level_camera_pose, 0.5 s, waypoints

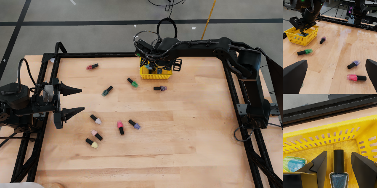R 97 702 488, 10 87 49, 98 0 -21, 28. L -218 573 244, 93 26 25, 29 -11 -95, 70. Camera 742, 0 91 42, 100 0 0
R524676372510587549598500479028 L446643311593526525529489405070

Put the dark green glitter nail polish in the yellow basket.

R531659360501584554599508486029 L455655327557576531558490419037
